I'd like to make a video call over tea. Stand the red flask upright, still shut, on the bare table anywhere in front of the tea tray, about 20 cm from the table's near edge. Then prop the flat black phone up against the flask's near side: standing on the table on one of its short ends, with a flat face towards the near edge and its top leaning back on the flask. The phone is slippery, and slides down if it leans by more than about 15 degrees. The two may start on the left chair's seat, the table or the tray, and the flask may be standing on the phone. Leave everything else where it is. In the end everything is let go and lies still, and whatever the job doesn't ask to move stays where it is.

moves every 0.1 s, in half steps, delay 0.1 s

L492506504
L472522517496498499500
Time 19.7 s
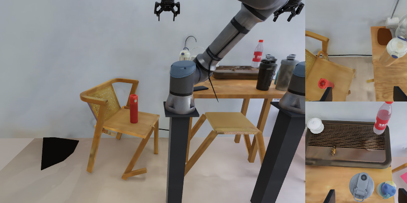C523 R700496547499588548600499503087 L522496547500587550600501499088

L439550537490494498500
L401586560484490496500
L365628578478486496500
L336672591474484495500
L367646572478488496500
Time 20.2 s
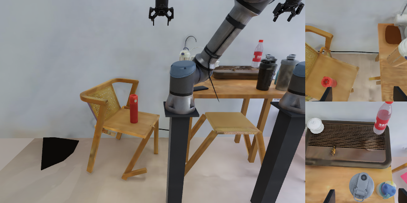C523 R700496547499588548600499503087 L509507555499590544600500504088

L355682575476486495500
L348718570472484496500
L380682554476488495500
L373724549472486496500
L375760539469484497500
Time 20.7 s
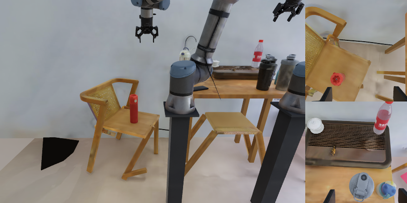C523 R700496547499588548600499503087 L487535565498595531599498511088

L402714528475486497500
L405748516471486498500
L415770500469484497500
L436718495475488497500
L442738483473488499500
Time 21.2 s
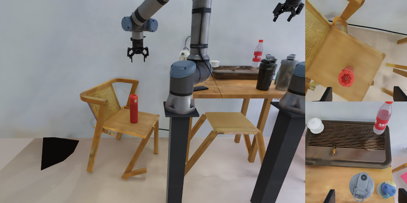C523 R700496547499588548600499503087 L472572569498599516598499519088

L455744471473488499500
L466750460473488499500
L477738451475488499500
L488704451477490500500
L494654457483492500500
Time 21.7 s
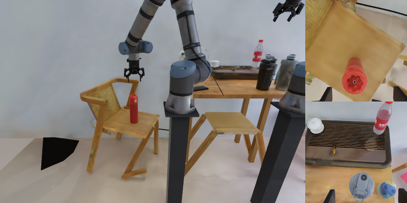C523 R700496547499588548600499503087 L466607564498600503597501525088

L498600470487496500500
L501558481494498500500
L500530489
L500516496
L501508498
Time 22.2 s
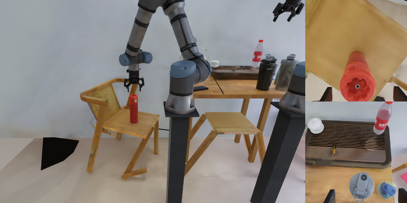C523 R700496547499588548600499503087 L466619560498600498596503526088

L501506498
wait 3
L499506497
L498508495
L496516492
L495524492
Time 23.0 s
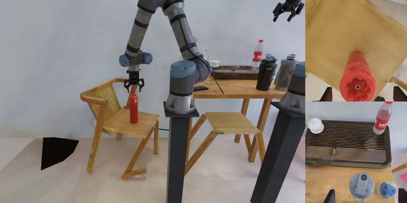C523 R700496547499588548600499503087 L466620560498600498596503526088

L495534490
L495540492
L495544492
L496546492
L496546494
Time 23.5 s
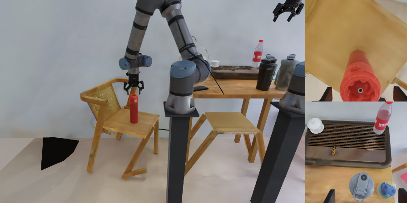C523 R700496547499588548600499503087 L465625559498600498596503526088

L498546495
L497546497
L499546497
L499542497
L499536497
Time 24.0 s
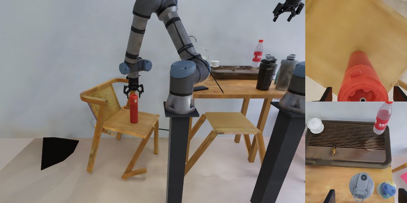C523 R700496547499588548600499503087 L465632558498600498596503526088

L498526499500500500460
L498516499500500500460
L500508500500500500460
hold
L499500502500500500460
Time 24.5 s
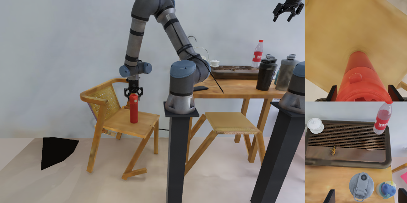C523 R700496547499588548600499503087 L465635558498600498596503526064

L499500502500500500460
L506486500500500500460
L513472499500500500460
L534440493
L554412492
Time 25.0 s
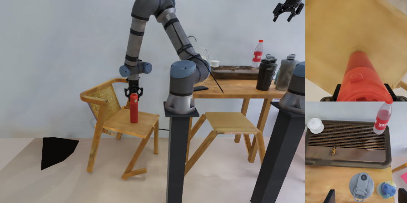C523 R700496547499588548600499503087 L466634557498600498596503526063

L577386488
L593372485
L604362483
L609358481
L614358480
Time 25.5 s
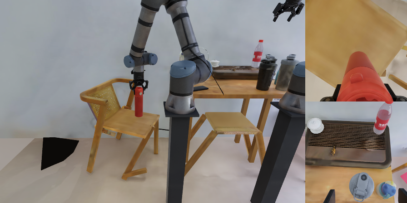C523 R700496547499588548600499503087 L478616555498600498596503526063

L587392483
L589392484
L592390483
L602378482
L609368481501500498490
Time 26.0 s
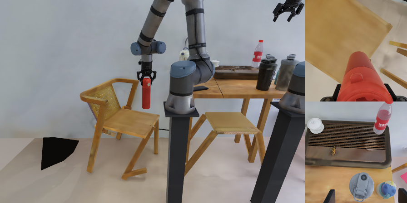C523 R700496547499588548600499503087 L492598553498600498596503526063

L616362479
L619360478
L592392483
L591392485
L594390483
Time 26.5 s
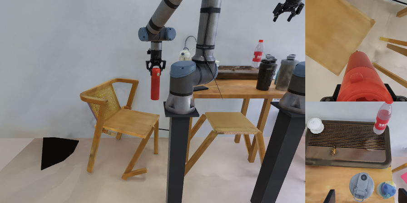C523 R700496547499588548600499503087 L509579550499600498596502526063

L602378482
L611368481
L616362481503500499490
L591392485
L591392485
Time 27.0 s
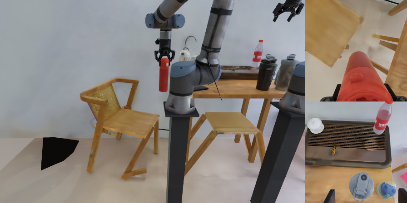C523 R700496547499588548600499503087 L524561547499600498596502526063

L594390483
L589394484
L585400484
L562428489
L541452492
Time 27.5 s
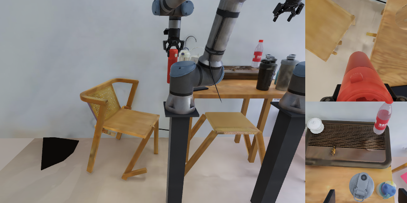C523 R700496547499588548600499503087 L537547545499600498596501526063

L523472496
L511484498
L506490500
L502494501
hold
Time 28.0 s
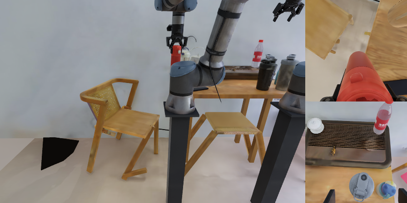C523 R700496547499588548600499503087 L540543544499600499596501526063

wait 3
L508500507
L534498523
L577496545
L633496568
L693498584
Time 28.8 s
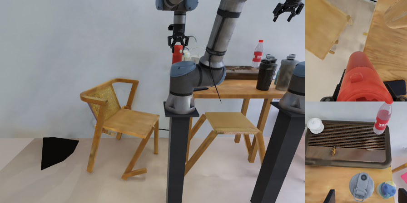C523 R700496547499588548600499503087 L545543548499600499596501526063

L752504586503500499490
L712506566
L751514552
L786522529
L735520516
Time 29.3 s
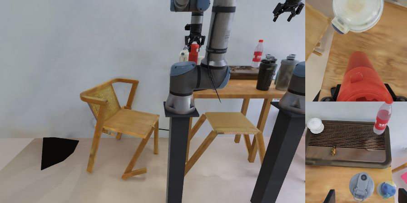C523 R700496547499588548600499503087 L579543559500600500596500526063

L767528494
L779534471
L722530469
L726534453
L702534444
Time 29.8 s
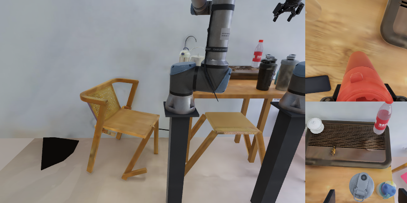C523 R700496547499588548600499503087 L617547557500600500596500526063

L666530448
L617522460
L572514473
L539508487
L520506492
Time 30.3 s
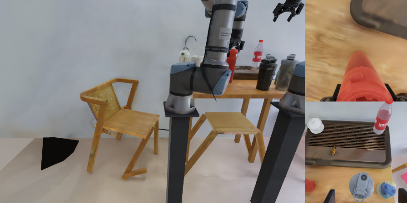C523 R700496547499588548600499503087 L636550551500600500596500526063

L507504498
hold
L497502503
L495500502
L495500502
L495500502
L494500504
L494500504
L494500504
L494500504
L495502502
L495502502
L496502500
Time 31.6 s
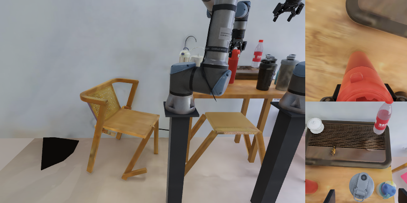C523 R700496547499588548600499503087 L639550550500600500596500526063

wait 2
L498504499
L498506499
L500512500
L500518500
L500518500
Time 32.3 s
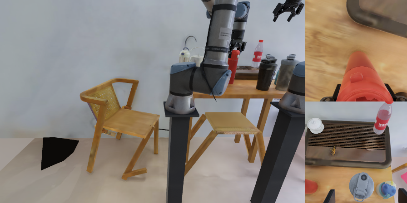C523 R700496547499588548600499503087 L638552550500600500596500526063

L500518500
L500514500
L500510500
L500506500500500500524
L502504501500500500524
